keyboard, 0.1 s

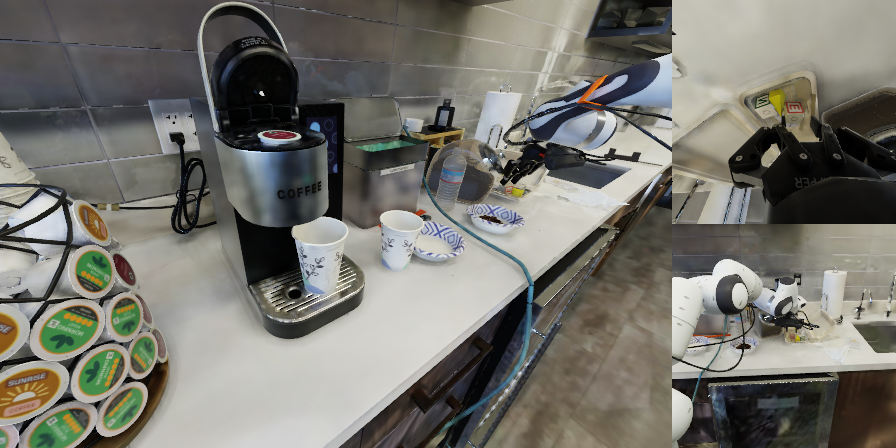R 623 320 893, -13 91 38, -95 0 -31, 48. Camera 379, 2 50 87, 100 -3 0

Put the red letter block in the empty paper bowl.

-
